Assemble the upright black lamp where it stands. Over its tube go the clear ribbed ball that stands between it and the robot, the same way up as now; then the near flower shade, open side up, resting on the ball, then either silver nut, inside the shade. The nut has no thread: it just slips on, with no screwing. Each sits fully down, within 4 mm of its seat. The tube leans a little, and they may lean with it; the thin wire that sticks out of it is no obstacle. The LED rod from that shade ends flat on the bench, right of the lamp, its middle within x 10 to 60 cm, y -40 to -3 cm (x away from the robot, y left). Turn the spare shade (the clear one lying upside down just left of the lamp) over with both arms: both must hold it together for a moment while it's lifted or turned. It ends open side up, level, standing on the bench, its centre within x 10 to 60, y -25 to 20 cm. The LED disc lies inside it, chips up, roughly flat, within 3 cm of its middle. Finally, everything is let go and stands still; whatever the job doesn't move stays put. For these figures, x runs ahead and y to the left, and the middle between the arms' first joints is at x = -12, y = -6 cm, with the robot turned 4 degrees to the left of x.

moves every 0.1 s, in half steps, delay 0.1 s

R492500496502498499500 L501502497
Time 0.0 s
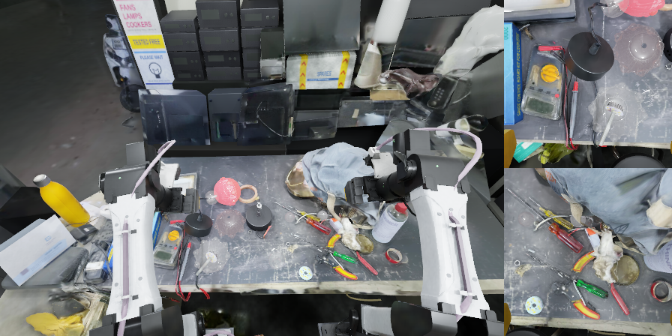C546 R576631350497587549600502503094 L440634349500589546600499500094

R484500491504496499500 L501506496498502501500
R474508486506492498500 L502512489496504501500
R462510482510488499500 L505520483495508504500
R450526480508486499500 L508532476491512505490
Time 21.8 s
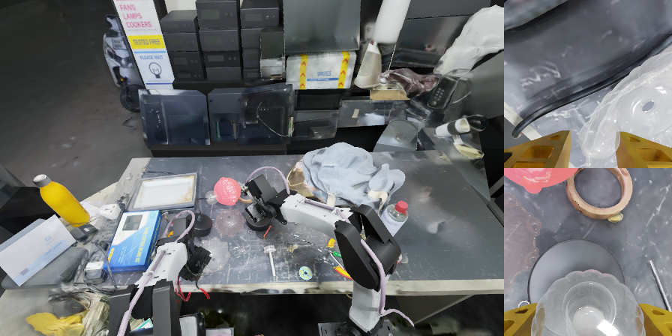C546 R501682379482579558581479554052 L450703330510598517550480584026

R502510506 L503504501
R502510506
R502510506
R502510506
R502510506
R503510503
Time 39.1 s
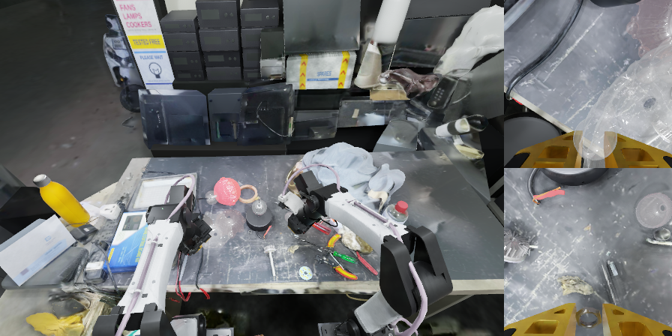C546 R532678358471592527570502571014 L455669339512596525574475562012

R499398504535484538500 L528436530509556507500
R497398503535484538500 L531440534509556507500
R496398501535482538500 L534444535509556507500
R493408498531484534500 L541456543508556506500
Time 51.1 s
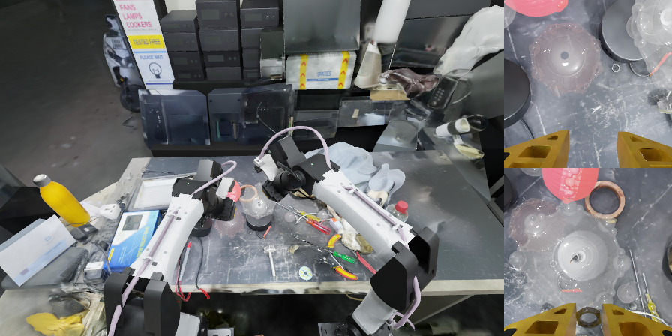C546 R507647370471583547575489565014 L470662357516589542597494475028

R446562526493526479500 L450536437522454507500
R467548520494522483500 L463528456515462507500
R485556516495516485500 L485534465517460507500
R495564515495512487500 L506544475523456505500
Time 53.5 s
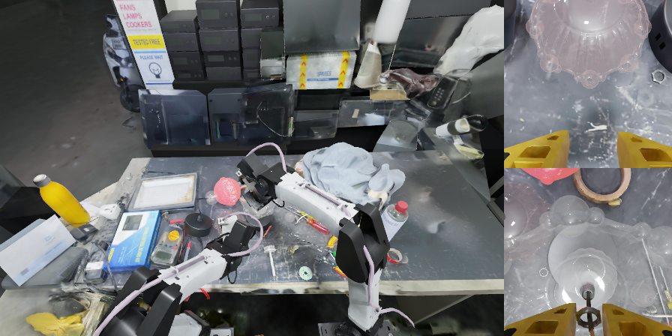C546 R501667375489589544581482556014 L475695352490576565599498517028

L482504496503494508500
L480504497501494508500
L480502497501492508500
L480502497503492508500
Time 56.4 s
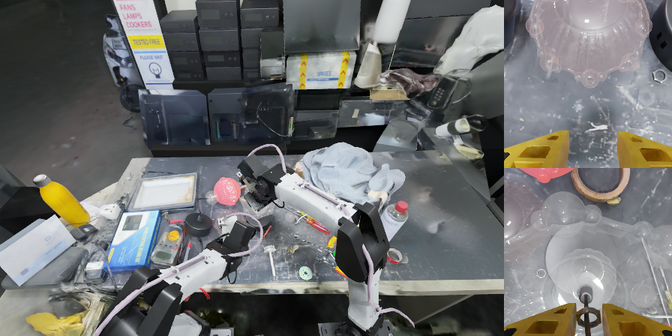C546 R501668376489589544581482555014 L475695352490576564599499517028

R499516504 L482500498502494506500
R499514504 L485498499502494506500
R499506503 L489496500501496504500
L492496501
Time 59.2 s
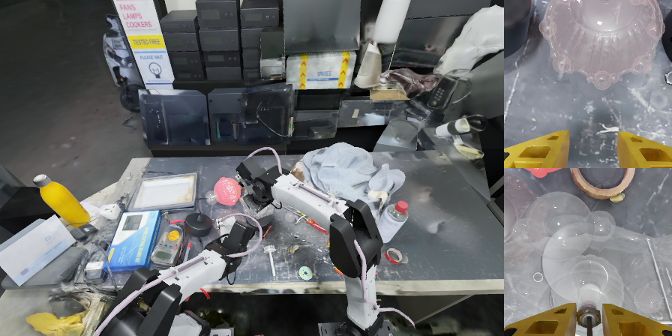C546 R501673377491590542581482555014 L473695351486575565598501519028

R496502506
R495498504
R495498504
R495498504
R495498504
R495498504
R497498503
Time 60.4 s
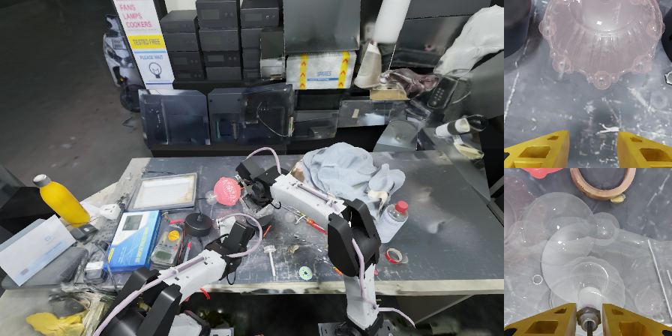C546 R500674378491590542581482555019 L473695351486575565598501519028

hold
hold
R496480501503500503500
R491464503506500506500
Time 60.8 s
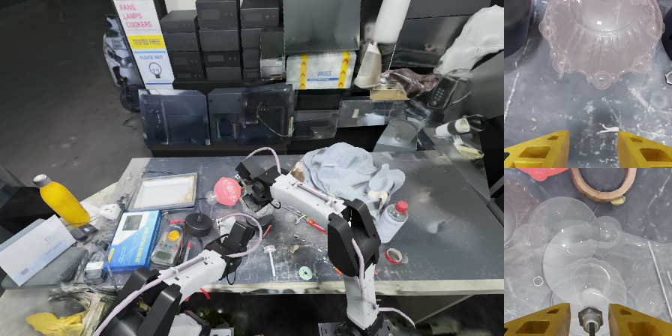C546 R500674378491590543581482555021 L473695351486575565598501519028

R488440496507498508500
R485422488509498507500
R490408478506498506500
R492396471507498508500
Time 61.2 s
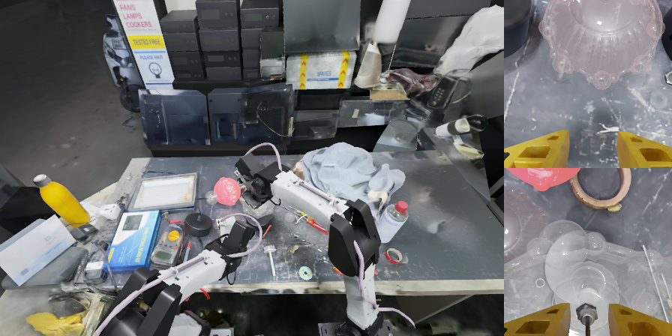C546 R500667378490590543581482555021 L473695351486575565598501519028

R506390470505500513500 L501506504496500499500
R522390471504502518500 L502510506491500499500
R544396469499504526500 L505522515482500496500
R562404465494504530500 L513530525473502490500
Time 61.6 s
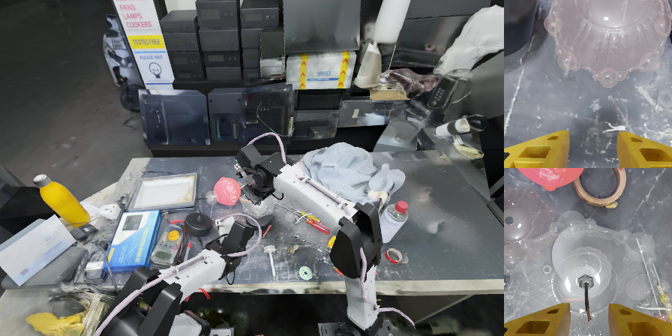C546 R502657375487590542582486556021 L471698350484578560598504521028

R557424469493502528500 L520518531479504488500
R555436463491500529508 L527518533478506485500
R557446456485496531508 L527522535474506486500
R557456450483494529500 L525526536472504487500
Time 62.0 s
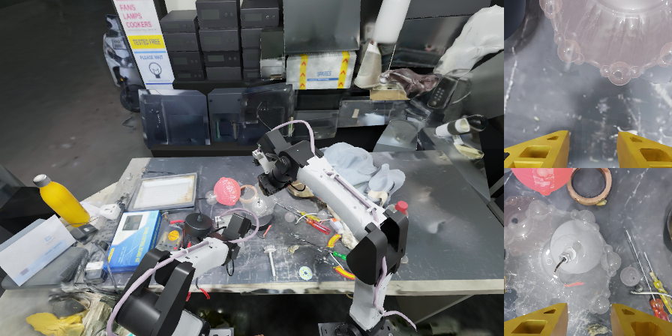C546 R513647373477589539586500551028 L470703353485587547597505522028

R556446455485494531500 L525522536476506485500
R550440455488492532500 L525518534482506485500
R545434459492492532500 L524516532485506486500
R525436468499490528500 L524510525490506489500
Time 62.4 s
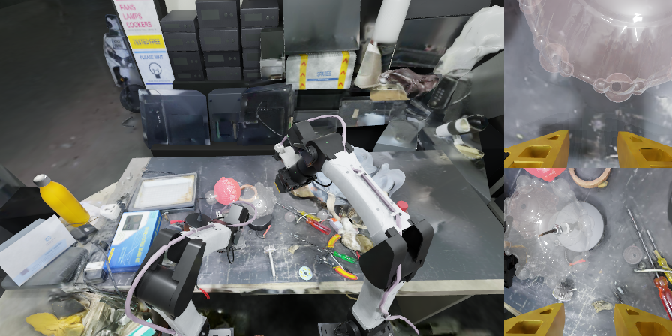C546 R524642370467589531587516547028 L471707356488593536598504521028

R518432468503490527507 L520506527493504492500
R518436466502490525507 L518502527497504492500
R520440467502492523500 L515502529497502492500
R515444471506492521500 L513504523498504494500
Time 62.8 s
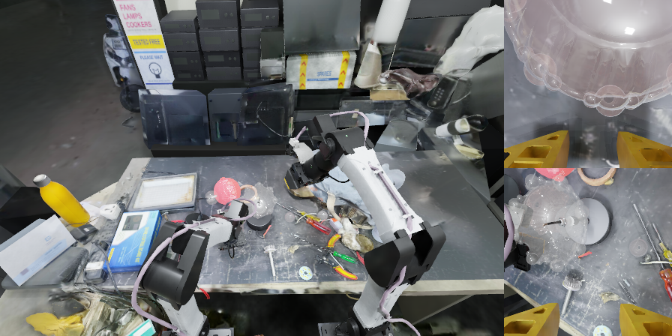C546 R530637369458587528585526546034 L472708358490594533598503521028

R510452473504492518500 L514502527498504494500
R510460473502492516500 L513502529500504494500
R505466477502492512500 L515500529500502494500
R497478480501494510500 L513500523
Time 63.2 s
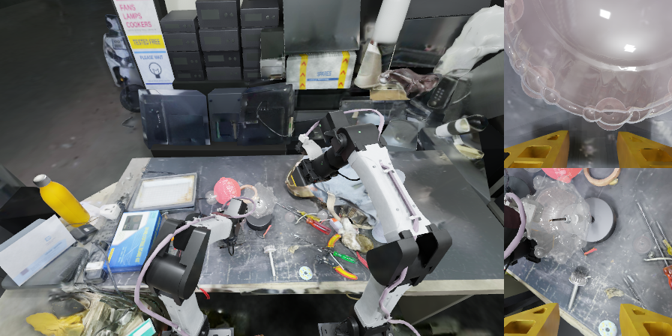C546 R532635368454585527583531546034 L471709360490594532598503521028

R493488479500494506500 L516498522501504496500
R493496479498494505500 L514500521
R495502480495494504500 L514500521
R495504480495496504500 L513500519
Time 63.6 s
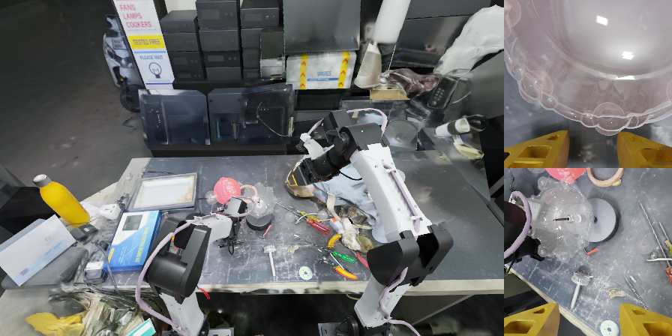C546 R532634367452584526582532547034 L471709360490594532598503520028

R495504480495496504500 L514498521
R495506480494496502500 L513498519
R495504480494496502500 L513498519
R495504480495496504500 L513498519
R496504482495496504500 L513498519
R495504480494496502500 L513498519
R496504482494496502500 L513498519
R498504482494496502500 L513498519
R496504482495496504500 L511498513
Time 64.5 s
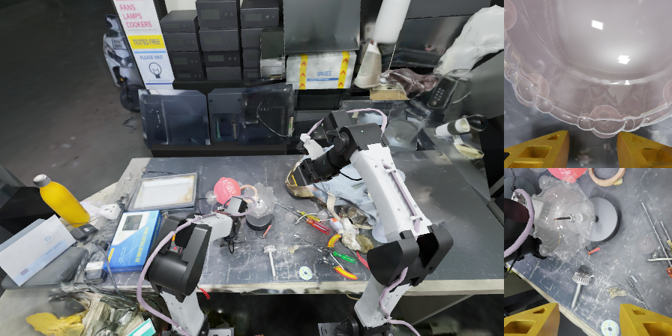C546 R532634367452584525582533547034 L472709362491594532598503520028

R496504482 L507500508
R496504482497496503500 L503502503
R497504484
R497502484
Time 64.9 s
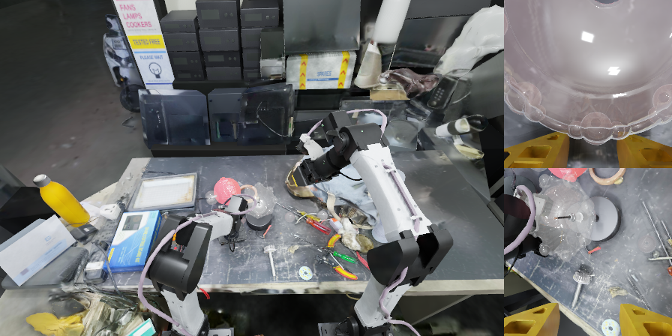C546 R532635367452584525582533547034 L473709362492594532598502519028

R497500484
R497500484
R497500484
R497502484
R497500484
R498494488
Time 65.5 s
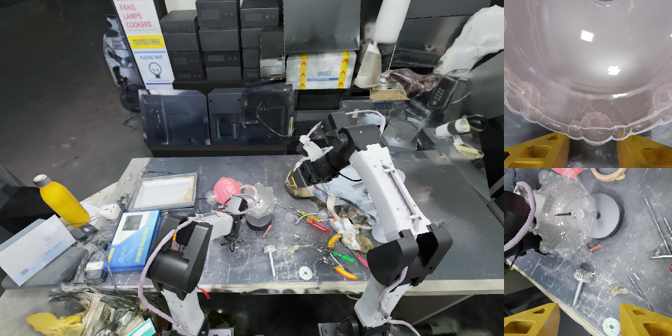C546 R532636366451584523581534547034 L473709362492595532598502519028

R499490490
R499490490
R499490490
R499490490
R499490490
R499490490
R499490490 L500498500502500499472
R499492492 L500498500502500499472
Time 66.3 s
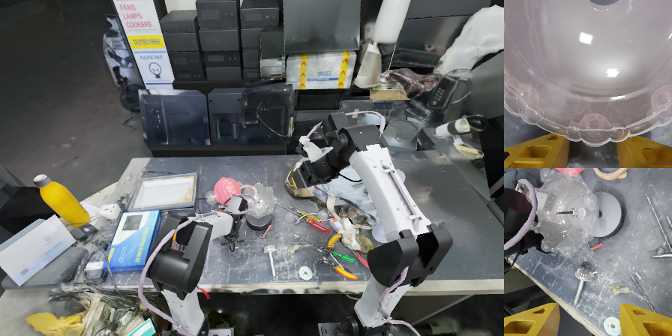C546 R532635366450584523581535548034 L473709363493594532598501519017

R501496496 L499500498500498500485
L499500498500498500485
L499500498500498500485
R500498494 L501494497502498499490
R499494490499500503500 L503488497504500499490
R496486482498502507500 L507482489
R491480476498502511500 L513476483506498498490
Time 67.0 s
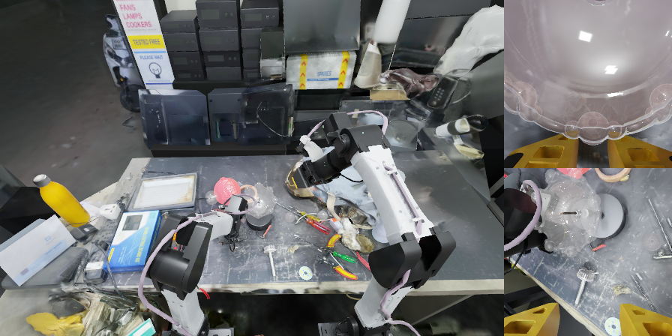C546 R531634365449583524580535549034 L473709363493594532598501519017

R487478469495502517500 L515474469506498498490
R484482467492504520500 L516472456506498498490
R482486468488504521500 L515474441
R480488473487504522500 L515476435
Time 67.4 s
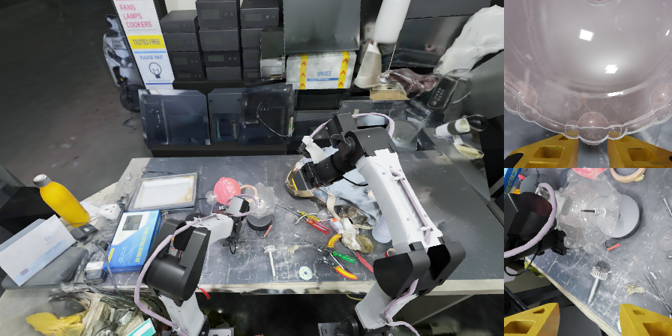C546 R529631359443579522577542548034 L475706359494594533598500519017

R478488474485504524500 L509466431504498494490
R478488474485504524500 L500458428503496490490
R479486476487506524500 L490442431504494482490
R479484476489506523500 L488434436503494473490
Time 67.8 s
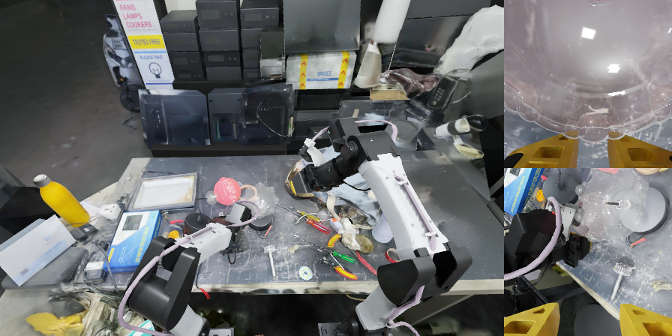C546 R527630355435574518572553544034 L476700348498594533598496519017

R483488481490504519500 L491450452502496476490
R483490483489504517500 L489446464503496471490
R484492485491502516500 L489442464500498470490
R484492485490502514500 L490428465502500465490
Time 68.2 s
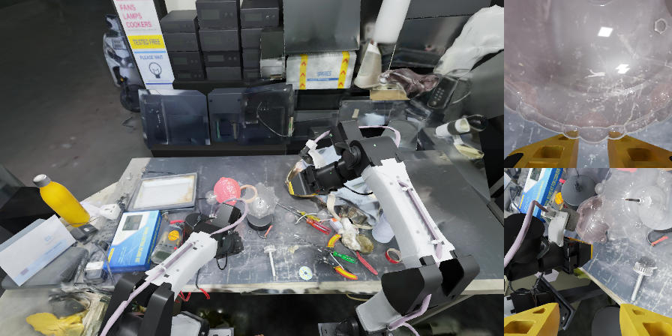C546 R524628352429569516568561541034 L473690342510594534596482522017

R483490481489502517500 L501416472507506461490
R480488480490502519500 L512404479510508456490
R483490481489502517500 L519412487514510461490
R479488478488502519500 L527414486512510457490
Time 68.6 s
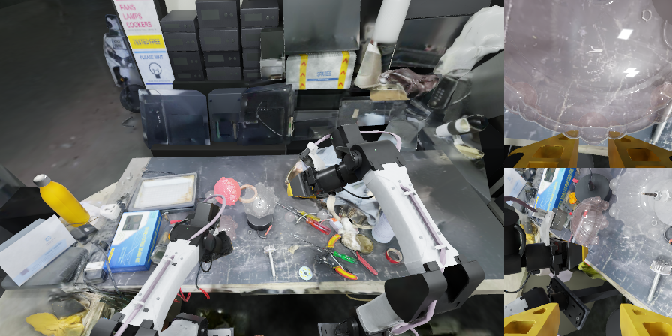C546 R523627349424564515564567538034 L471679338525590535591465524017

R477488476488502519500 L533418480508512452490
R472488470485500522500 L537414478506510447490
R471486466485500522500 L545410482510512443490
R468486465483500523500 L550408480509512442490
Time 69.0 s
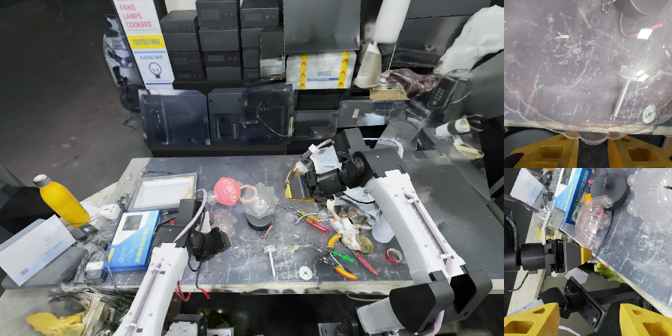C546 R520626346419557513557574535034 L473669335545583534580446525017

R471486466483500523500 L551408477509514442490
R473486465481500524500 L551404477510512439490
R473486467481500524500 L551402477512512438490
R473486467481500524500 L550400474510512439490
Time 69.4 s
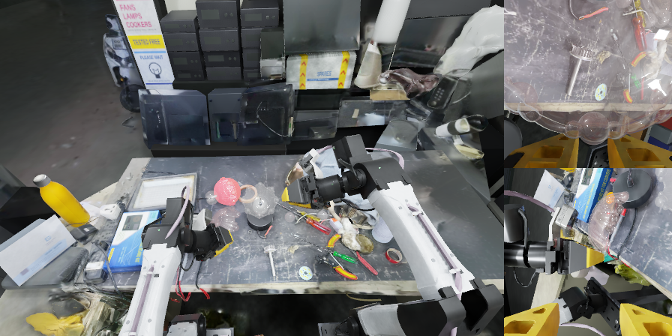C546 R517624341413547512549582531034 L479659333565568533564427524017

R473488467478500523500 L549400472508512438490
R472490470476500523500 L549406470504510435490
R469492473476500521500 L547410466502508434490
R465494479476500521500 L548416462497508433490
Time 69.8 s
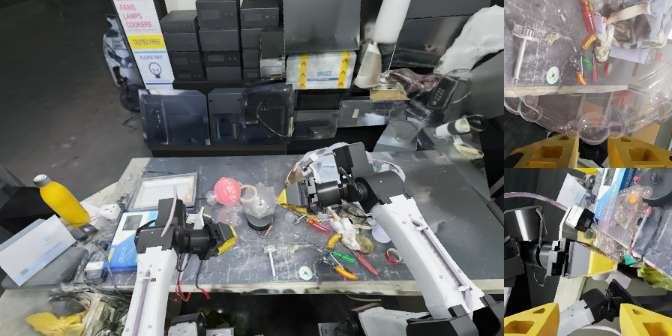C546 R513621338408537511538588528034 L484648331582547533543412521017

R462498484473500520500 L548428455490510431490
R460502489471500521500 L545440454483512436490
R461504491471500519500 L540448452477514442490
R471506491471500513500 L532464453472514457490
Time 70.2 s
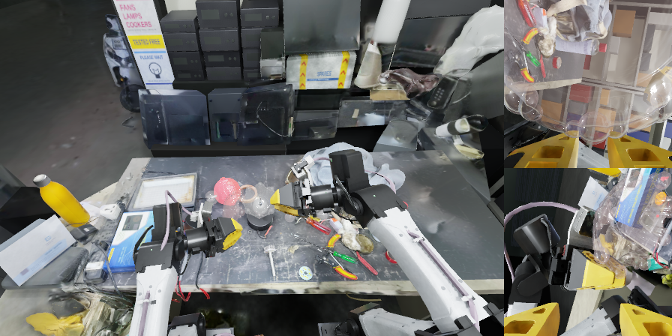C546 R507620337404525509527593525034 L489637330591521536518402511016

R476506492472500510500 L526482455467514467490
R475504496478500510500 L520492465473512473490
R477504495481500507500 L515502478476510481490
R483506493482500504500 L512512481472510487490
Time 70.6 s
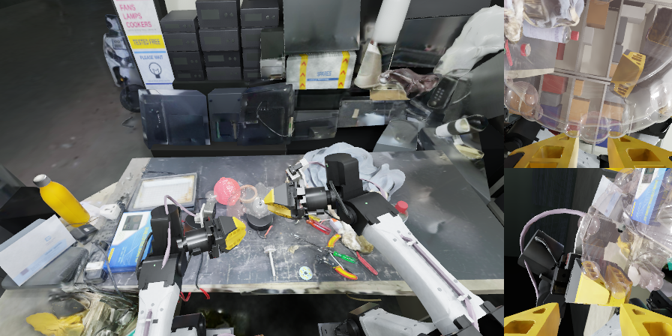C546 R504620336402520507521596518034 L491633327594511533506402517016

R488504496488502502500 L509516484478510491490
R492508503490502501500 L509512484487510494490
R494512508491502499500 L508510482494510494490
R495516515490504497500 L508508482496508495490
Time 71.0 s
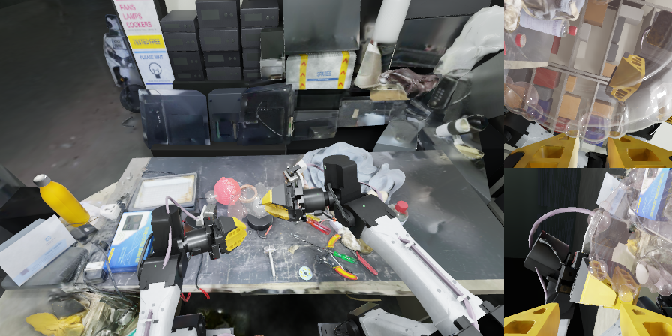C546 R503620336402519507520597514034 L491633327594511532503403524016

R496520518490504497500 L508508482497508497490
R497520520490504497500 L508510482495508498490
R496520518490504497500 L508508482497508497490
R495516515492502496500 L508504482501508497490
